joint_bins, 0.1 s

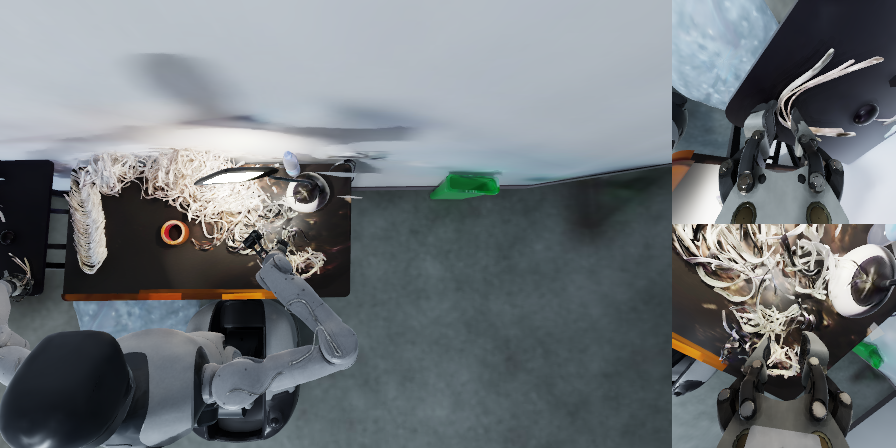R joints 2 -13 -21 -121 -27 9 48, 384 -287 150, 41 12 -91, 68 -70 22, 40. L joints 52 -27 -21 -24 -104 37 -4, 254 792 20, 14 29 -95, 68 67 31, 17. Camera 320 -509 1501, 10 0 -99, -2 -100 0

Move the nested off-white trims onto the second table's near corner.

128 128 128 128 128 128 128 85 129 128 128 128 128 128 128 63
